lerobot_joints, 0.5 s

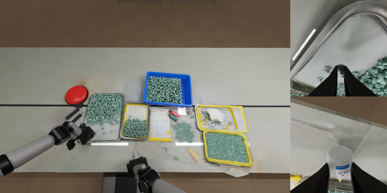R joints -68 53 -106 -112 -80 -15 -35, 300 -130 38, 27 10 -96, -31 95 1, 29. L joints -64 33 -88 -75 -118 -38 13, 449 149 47, 15 -20 -97, 76 64 -1, 9. Camera 338 -176 791, 45 0 -89, 1 -100 0
{"right_j1.pos": -68.0, "right_j2.pos": 53.1, "right_j3.pos": -105.8, "right_j4.pos": -112.5, "right_j5.pos": -79.6, "right_j6.pos": -15.3, "right_j7.pos": -34.8, "right_grip.pos": 33, "left_j1.pos": -64.4, "left_j2.pos": 33.4, "left_j3.pos": -87.6, "left_j4.pos": -75.3, "left_j5.pos": -117.5, "left_j6.pos": -38.2, "left_j7.pos": 13.0, "left_grip.pos": 10}

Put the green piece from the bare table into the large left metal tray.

{"right_j1.pos": -67.2, "right_j2.pos": 52.5, "right_j3.pos": -105.9, "right_j4.pos": -111.5, "right_j5.pos": -79.8, "right_j6.pos": -15.2, "right_j7.pos": -34.8, "right_grip.pos": 21, "left_j1.pos": -65.5, "left_j2.pos": 31.5, "left_j3.pos": -90.6, "left_j4.pos": -72.0, "left_j5.pos": -115.6, "left_j6.pos": -35.0, "left_j7.pos": 12.8, "left_grip.pos": 7}
